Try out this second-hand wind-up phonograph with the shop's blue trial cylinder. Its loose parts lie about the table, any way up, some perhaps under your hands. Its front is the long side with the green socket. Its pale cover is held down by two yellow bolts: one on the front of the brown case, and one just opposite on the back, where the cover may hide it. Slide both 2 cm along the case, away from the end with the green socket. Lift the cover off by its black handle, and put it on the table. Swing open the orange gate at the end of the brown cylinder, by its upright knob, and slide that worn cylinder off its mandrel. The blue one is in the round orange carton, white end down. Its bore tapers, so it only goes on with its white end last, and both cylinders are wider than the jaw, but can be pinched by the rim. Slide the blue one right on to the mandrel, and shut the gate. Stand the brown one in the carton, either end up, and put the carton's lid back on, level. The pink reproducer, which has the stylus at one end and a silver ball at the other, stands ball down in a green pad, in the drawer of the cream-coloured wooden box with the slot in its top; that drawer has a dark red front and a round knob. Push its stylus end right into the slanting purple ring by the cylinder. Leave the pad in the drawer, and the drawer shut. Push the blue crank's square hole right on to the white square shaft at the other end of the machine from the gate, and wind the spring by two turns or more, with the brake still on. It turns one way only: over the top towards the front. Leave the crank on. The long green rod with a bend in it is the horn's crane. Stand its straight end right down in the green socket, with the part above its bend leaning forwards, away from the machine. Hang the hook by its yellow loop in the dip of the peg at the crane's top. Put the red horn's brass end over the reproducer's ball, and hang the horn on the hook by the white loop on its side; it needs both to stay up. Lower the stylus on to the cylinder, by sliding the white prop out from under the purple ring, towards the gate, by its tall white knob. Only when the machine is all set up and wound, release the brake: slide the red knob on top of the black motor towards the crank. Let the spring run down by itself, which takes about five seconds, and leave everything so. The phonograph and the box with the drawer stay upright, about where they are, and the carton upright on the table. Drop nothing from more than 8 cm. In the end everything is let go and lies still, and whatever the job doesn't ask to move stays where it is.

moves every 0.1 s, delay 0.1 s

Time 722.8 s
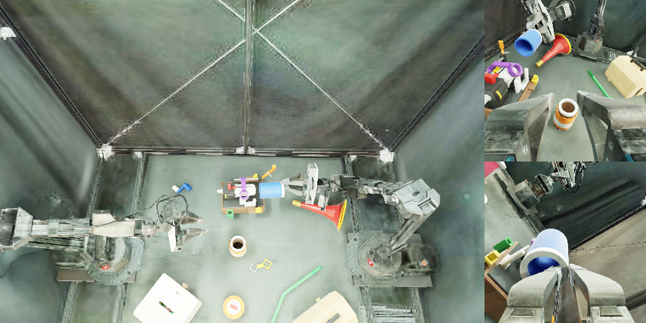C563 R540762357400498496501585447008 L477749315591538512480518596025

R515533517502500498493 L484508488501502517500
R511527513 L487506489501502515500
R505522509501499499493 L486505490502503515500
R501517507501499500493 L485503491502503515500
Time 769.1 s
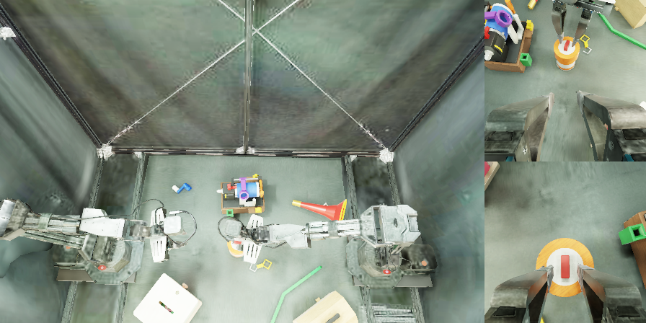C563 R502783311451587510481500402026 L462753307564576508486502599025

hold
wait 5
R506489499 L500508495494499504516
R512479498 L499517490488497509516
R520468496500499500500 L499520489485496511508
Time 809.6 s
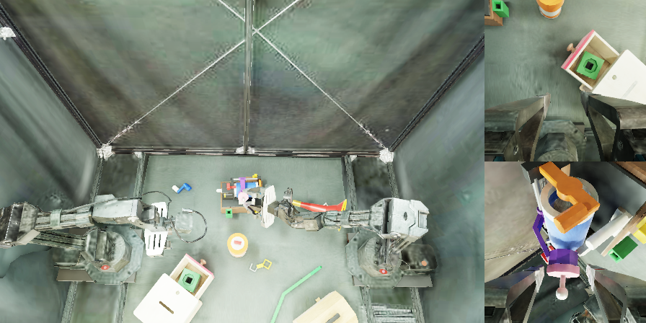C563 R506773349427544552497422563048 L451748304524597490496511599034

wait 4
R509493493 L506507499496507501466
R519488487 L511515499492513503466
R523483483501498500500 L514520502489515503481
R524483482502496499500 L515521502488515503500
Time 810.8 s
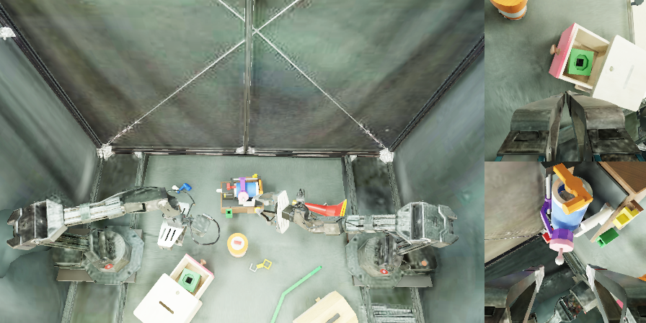C563 R517766340423545545484418555048 L457760304510593465527532591000

R517494490510483490500 L514521505486515498500
R517495489510482490500 L514521506485515497500
R517496488510482489500 L513523507485514496500
R518496488511482489500 L513524507485514496500
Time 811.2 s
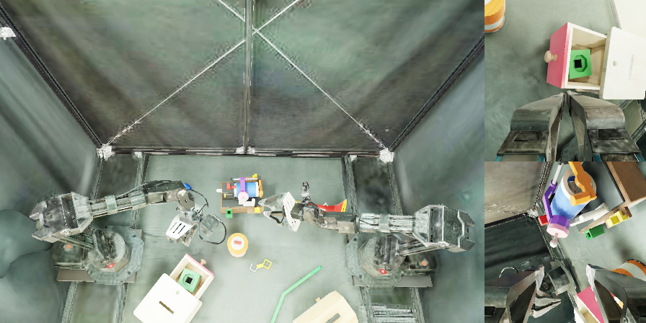C563 R522763335420549533464415539048 L461770306502585448545546577000

R518496488511482489500 L511525506485514495500
R518497488510482489500 L510526505485514494500
R518498488510483490500 L508526504485514493500
R518498488509483490500 L507525503485514493500
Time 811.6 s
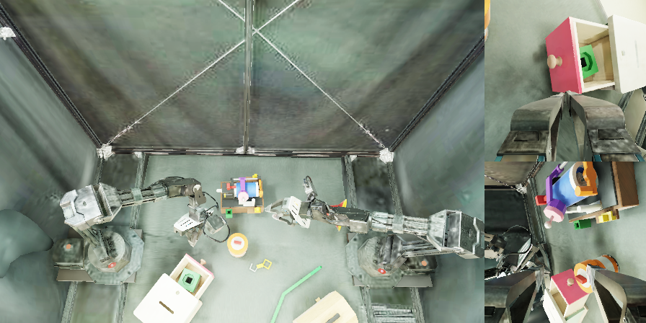C563 R528761330420556522446417516048 L464781308495575434560555557000

R517497487509483490500 L505523500485513493500
R517498488509484490500 L503520497485512492500
R510497494507489494500 L502510498490508494500
R509496495507490495500 L501506496493505496500
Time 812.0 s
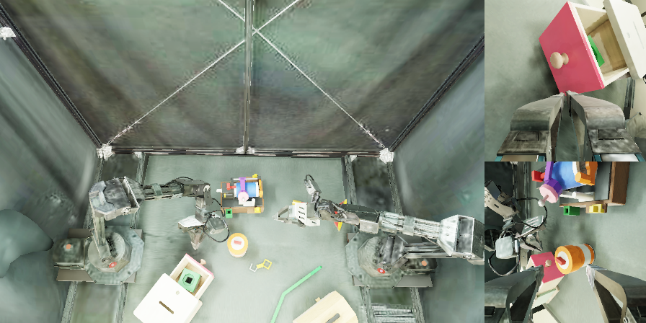C563 R535760324423563512436423494048 L465790307487563424572559536000

R508495495507490495500 L500504493494504496500
R508494495507490495500 L500504491494504496500
R504495499504494496500 L500500493496502497500
R503495500503495497500 L499500493498501498500
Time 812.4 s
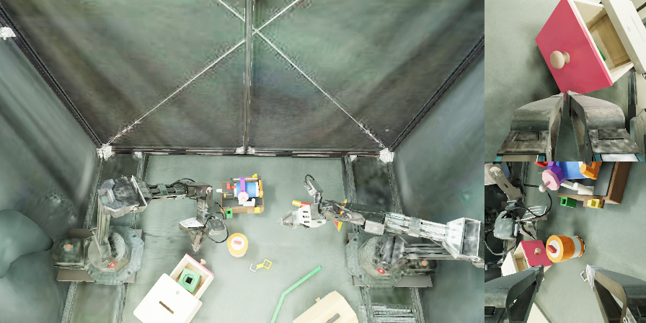C563 R538759321426567507433428480048 L465794306486559420576558529000

R503496499503495497500 L499500492
R504496499504495497500 L499501491
R504496498504495497500 L499501490
R504496497504494497500 L498501490
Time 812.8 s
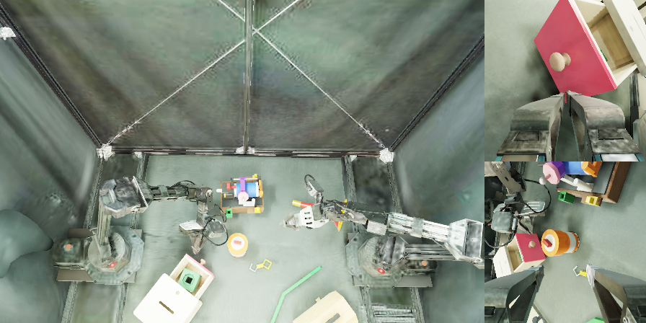C563 R541759320428570505432432472048 L464795304486559420576558529000

R502496498504495498500 L498500492
R500497500502497499500 L499498494
R498497501 L499497496
R497498501 L499497497
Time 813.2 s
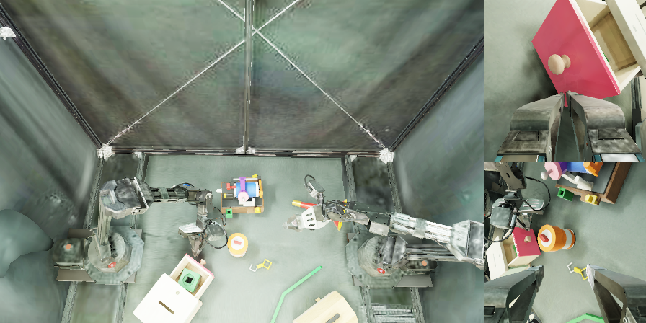C563 R542759319430571505432435466048 L464796302485559420576558529000

R496497502 L499497498
R496497502 L500496498
R497499502 L500496498
R499501501 L500496498
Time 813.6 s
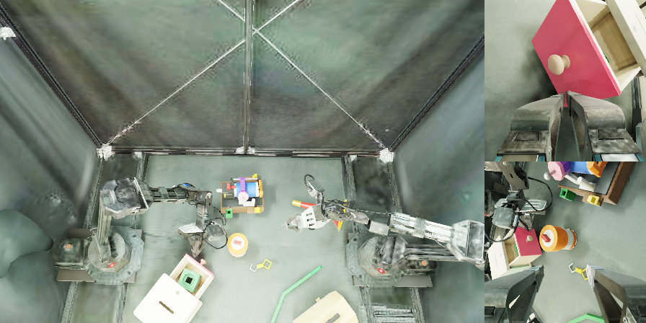C563 R542758319429571504432435466048 L464796302486559420576558529000

L499497499
L500497499
L501497500
L501498500
L500498501
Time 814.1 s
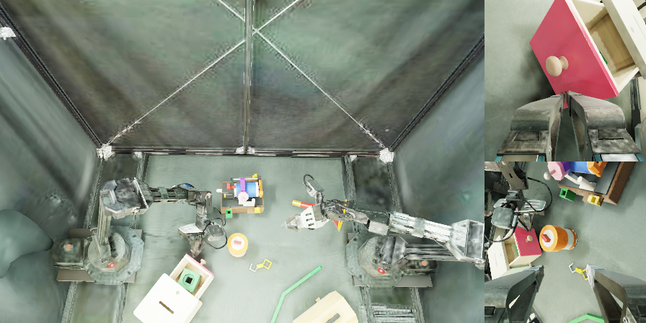C563 R541758319430571504432435466048 L464796301486558420576558528000

hold
hold
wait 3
L493500490
L486501480
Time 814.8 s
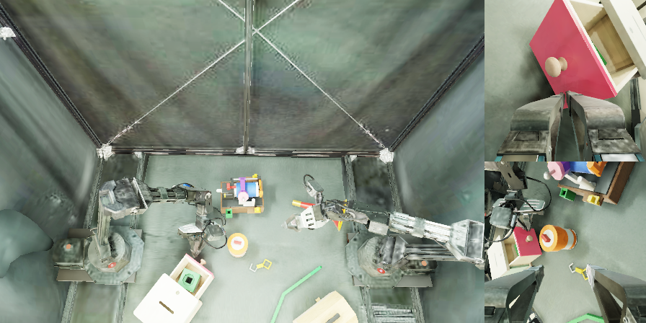C563 R541758319430571504432435466048 L463795301486558420577558528000

L483501474
L482501471
L481500470
L482501472
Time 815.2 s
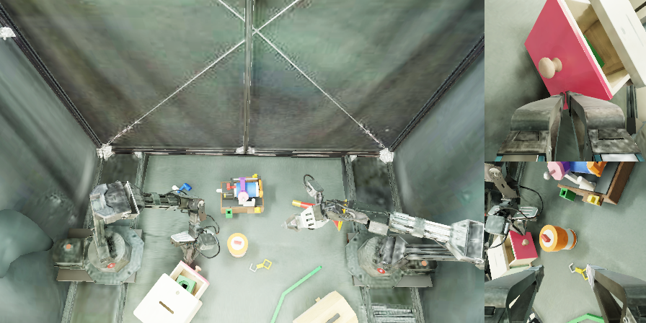C563 R541758319430571504432435466048 L458795293486558420577557529000

L488501480
L489501483
L489502485499500500500
L490502485
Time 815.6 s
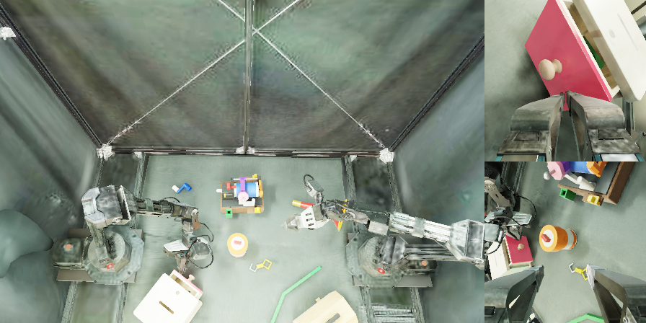C563 R541758319430571504432435466048 L453795286487558420577557529000

L491501487
L494501490
L495501492
L495502492
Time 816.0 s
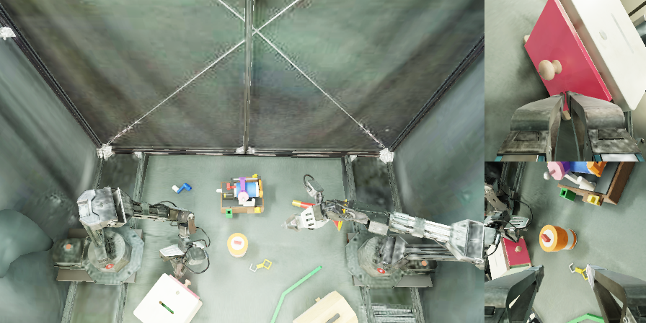C563 R541758319430571504432435466048 L451795282487558420577557528000

L495502492
L495502492
L494502492
L496502494
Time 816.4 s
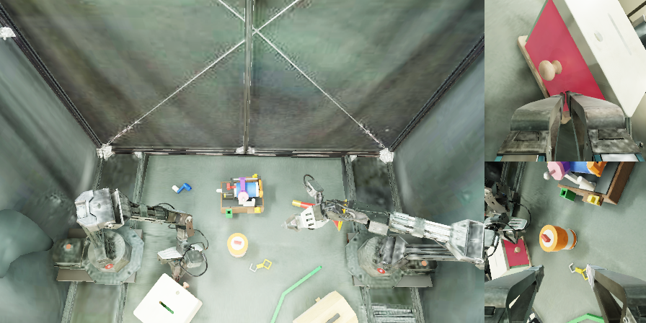C563 R541758319430571504432435466048 L449795280487558420577557528000

L497502496
L498502498
L498502498
L498502498
L498502498
L498502498
L499501498
L499502498
R491506509501502493460 L500501502
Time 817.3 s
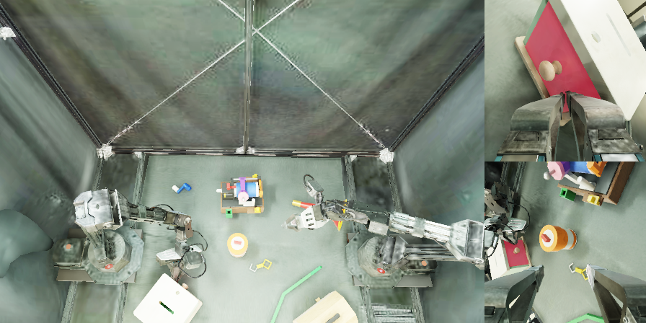C563 R541758319430571504432435466048 L449795279487558420577556529000

R483513518502505486460 L502499506
R477517521505506482467 L504493515
R476516520507505481486 L507487524
R476516518509505482500 L510484535504497499533
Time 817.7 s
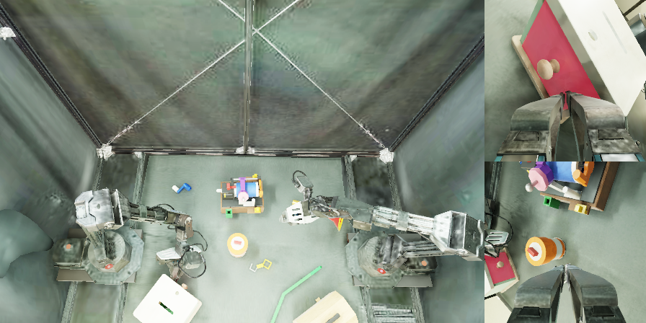C563 R536763326443582510420448471000 L448794280484557420577558526000

R477516517510505483500 L511482543508495497533
R484510510508503489500 L510487533507496496523
R486507508508503492500 L509493535509495496505
R485508508508504492500 L509498541512494495500
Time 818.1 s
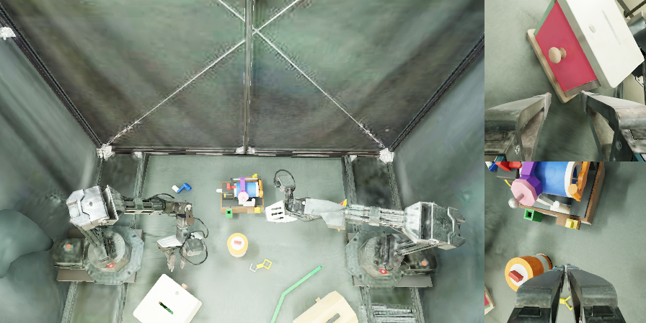C563 R529769331460589521410466474000 L449790290486562422577556531032

R484510508509504491500 L510499549514493495500
R484510507510505491500 L510500551515493494500
R484510507510505492500 L509502551515493495500
R483510506511505492500 L509503551515493495500
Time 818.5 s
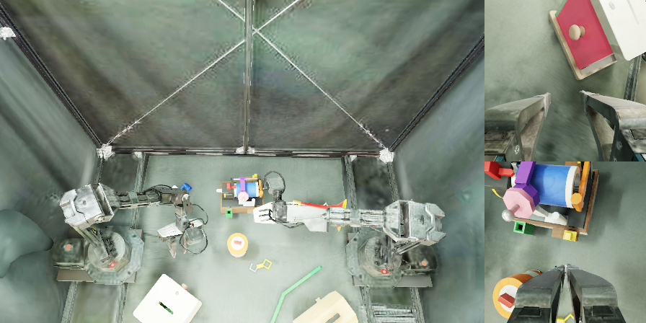C563 R524774334473591532405479479000 L450791304492572431578547541033

R488504505508503496500 L507501537510494496500
R490504504508503496500 L507500538510494496500
R488504506510504496500 L507501544512494495500
R487508505511505495500 L507501551514494494500
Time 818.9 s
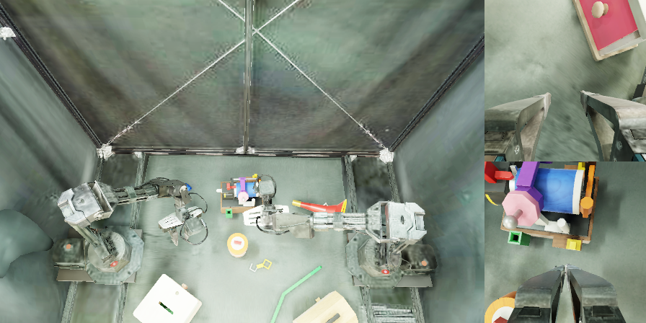C563 R519779336482589541402488483000 L451793315497580440577540550033

R490502503508503497500 L505499538511495496500
R492501503509503498500 L505499539511495496500
R492503506511505498500 L506499544512495495500
R491505506512506497500 L506499552514494495500
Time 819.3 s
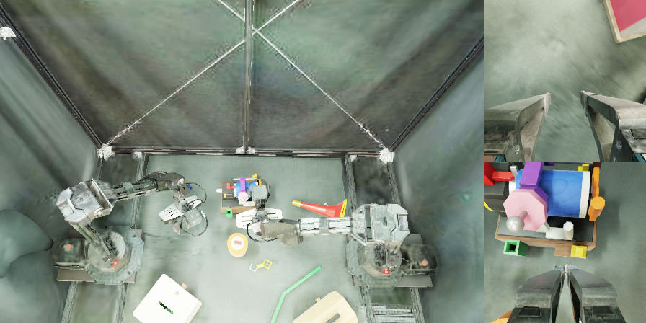C563 R516783338490585551401495489000 L452795326502586449576532556033

R493500504509503498500 L504498540511495496500
R495498505508503500500 L503499539510495496500
R496499508508504500500 L504500545512495496500
R497501510508504499500 L503501553514493496500
